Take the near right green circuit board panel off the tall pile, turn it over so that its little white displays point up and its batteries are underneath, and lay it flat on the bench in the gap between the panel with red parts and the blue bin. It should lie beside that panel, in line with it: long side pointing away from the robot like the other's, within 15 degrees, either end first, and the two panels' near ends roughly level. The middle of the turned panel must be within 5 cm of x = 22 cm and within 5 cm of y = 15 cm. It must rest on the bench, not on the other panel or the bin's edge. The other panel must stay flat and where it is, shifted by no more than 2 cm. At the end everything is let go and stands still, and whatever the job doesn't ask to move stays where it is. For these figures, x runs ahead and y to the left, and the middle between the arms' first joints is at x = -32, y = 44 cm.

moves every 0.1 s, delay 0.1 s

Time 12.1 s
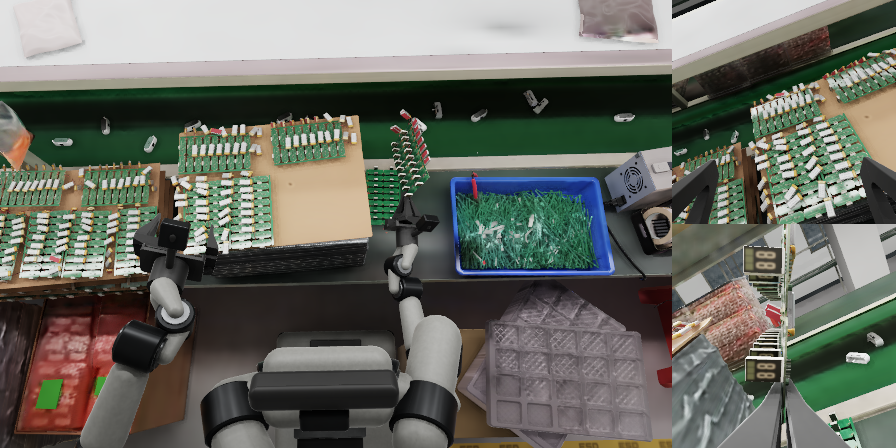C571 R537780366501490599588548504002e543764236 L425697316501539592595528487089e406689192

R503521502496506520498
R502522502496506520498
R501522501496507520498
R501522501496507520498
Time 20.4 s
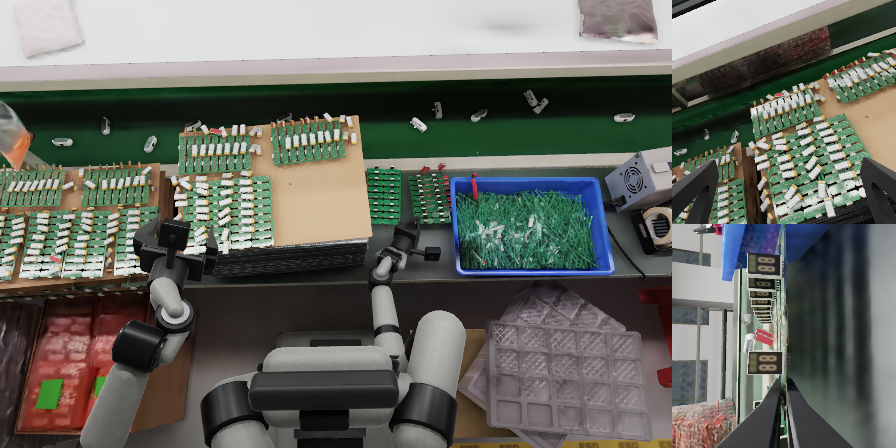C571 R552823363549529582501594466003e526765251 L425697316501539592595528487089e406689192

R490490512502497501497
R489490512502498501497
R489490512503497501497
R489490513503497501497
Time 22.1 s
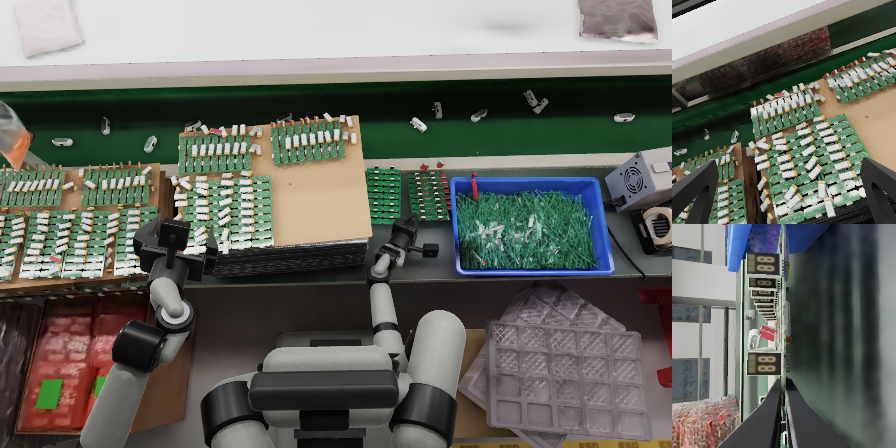C571 R550821365548529583501594467003e526765252 L425697316501539592595528487089e406689192

R500498501
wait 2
R500499501501500500540
R500500500500500500540
R503499499500501500540
R505499499500501500540
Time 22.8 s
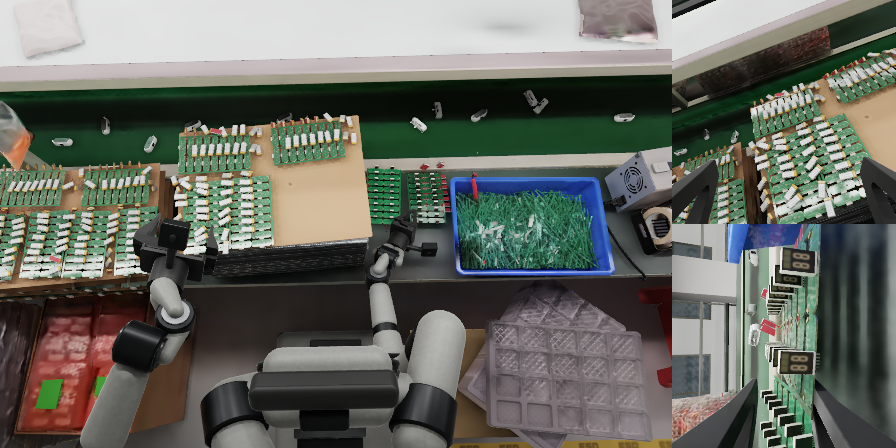C571 R549821366547529584501594467038e526764252 L425697316501539592595528487089e406689192

R504500499500501500538
R503499499500501500523
R502499500501500499508
R502499500
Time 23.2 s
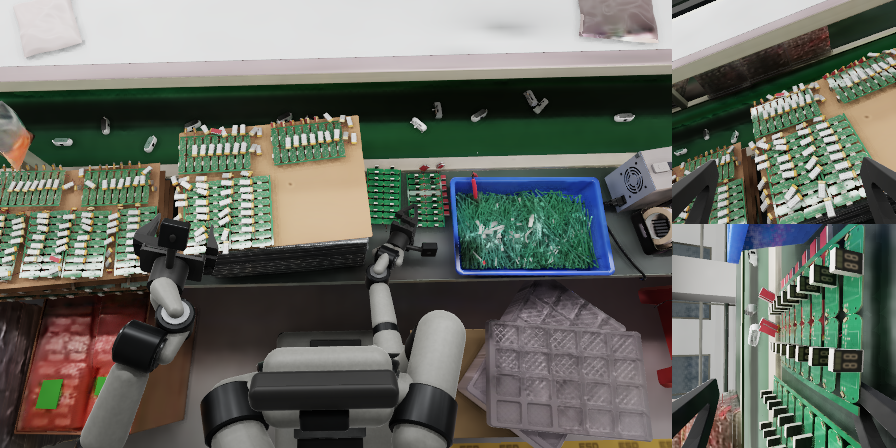C571 R549821366547529584501594467082e526765252 L425697316501539592595528487089e406689192

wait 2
R500500490
R499499481
R498499473
R495498471
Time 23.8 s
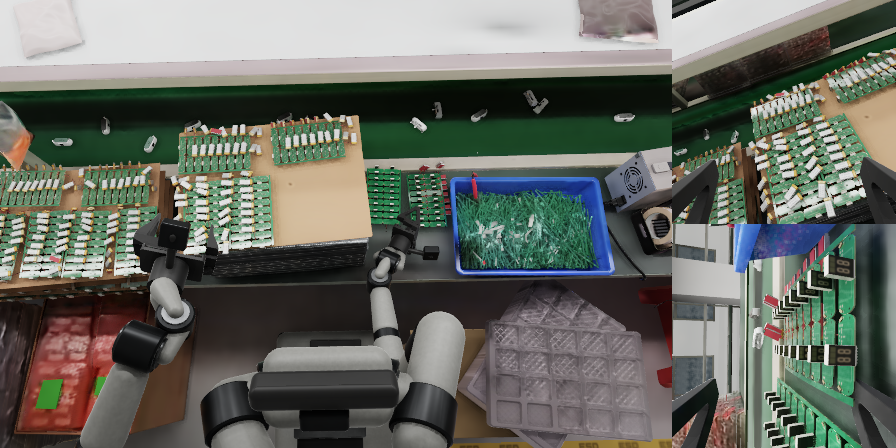C571 R550820362547527584501595468082e526765247 L425697316501539592595528487089e406689192

R496487476
R498478480
R498464488
R499457492
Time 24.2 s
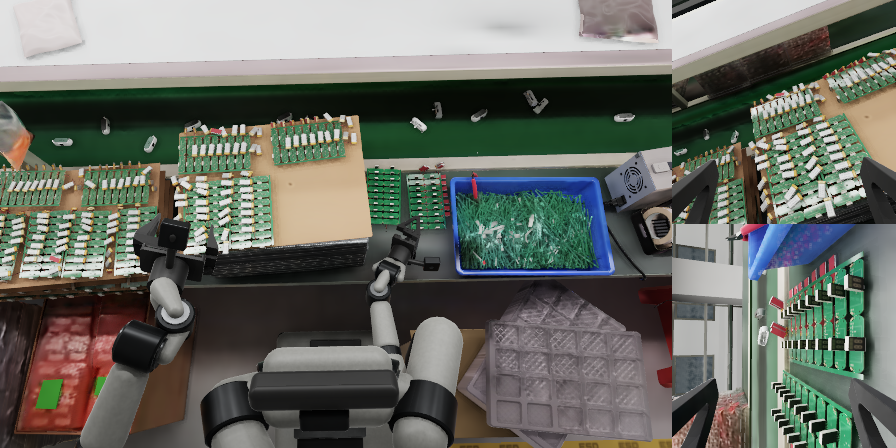C571 R549812353547528584501595468082e527765237 L425697316501539592595528487089e406689192

R499473496
R500493497
R499505496
R499504497
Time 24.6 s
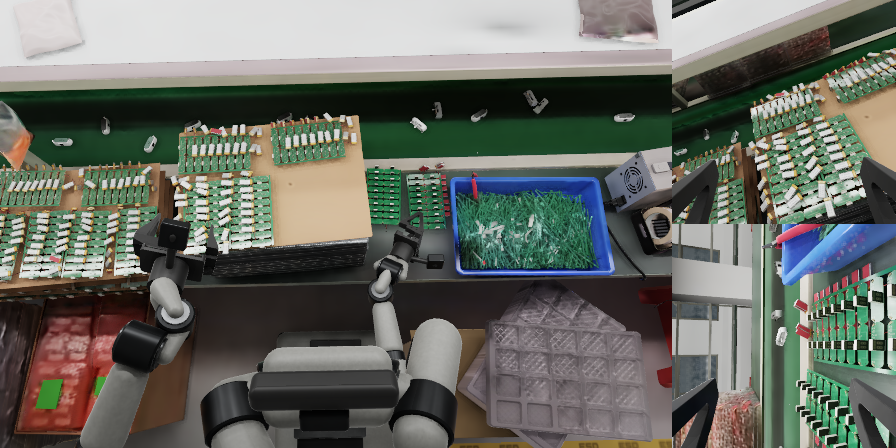C571 R549802353547527584501595469082e529765233 L425697316501539592595528487089e406689192

R499503498
R499503498
R499503499
R499502499
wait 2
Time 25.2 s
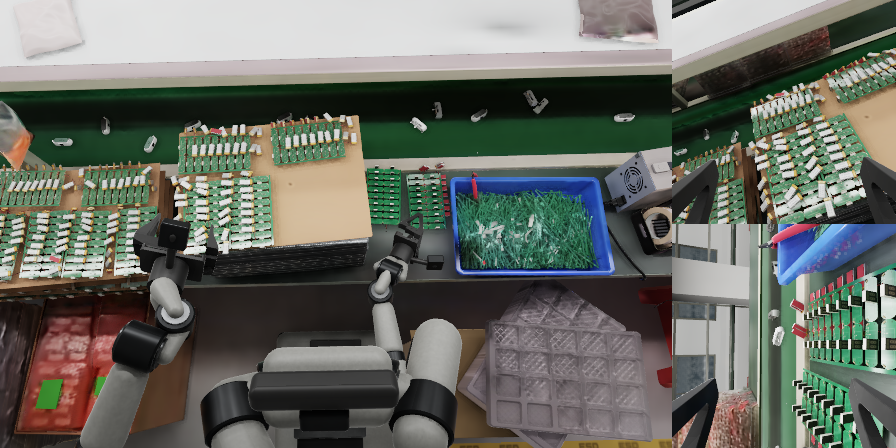C571 R549803352547528584501595468082e530765233 L425697316501539592595528487089e406689192

hold
hold
hold
hold
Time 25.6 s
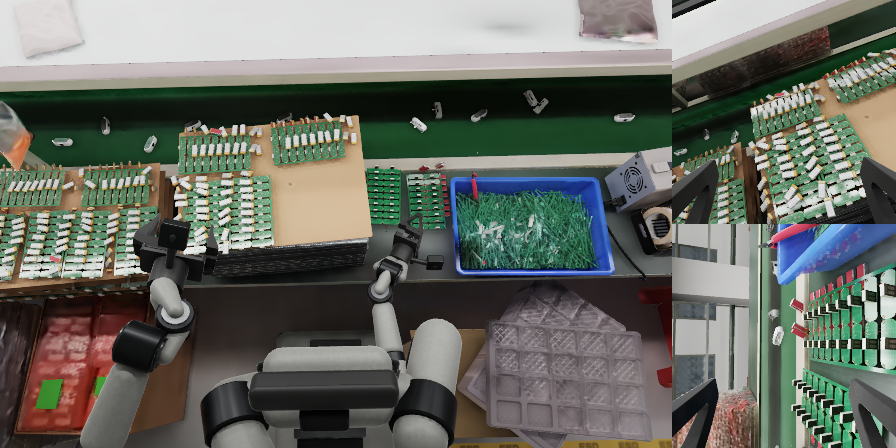C571 R549803352547528584501595468082e530765233 L425697316501539592595528487089e406689192

hold
hold
hold
hold
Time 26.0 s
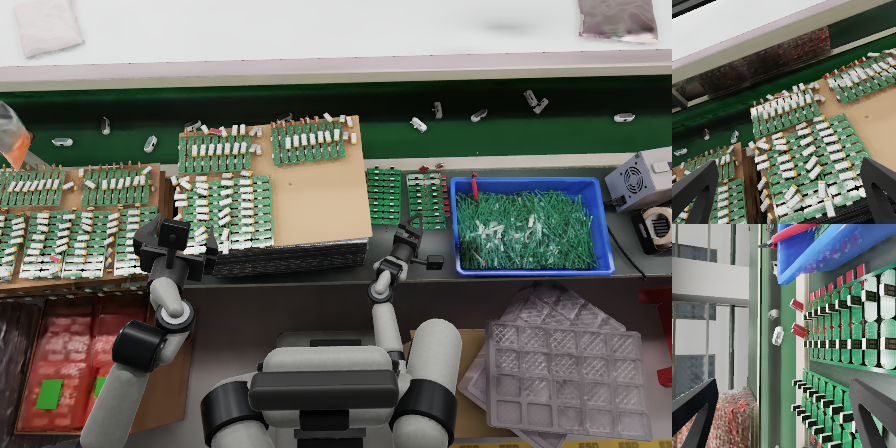C571 R549803352547528584501595468082e530765233 L425697316501539592595528487089e406689192

hold
hold
hold
hold
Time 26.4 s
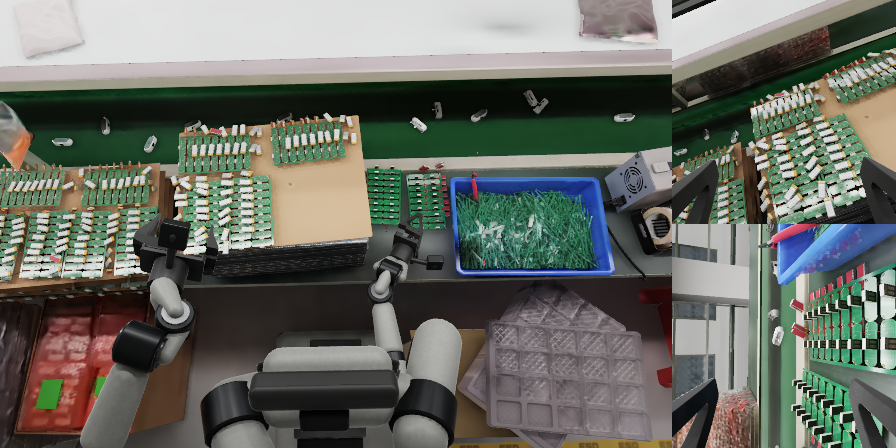C571 R549803352547528584501595468082e530765233 L425697316501539592595528487089e406689192

done
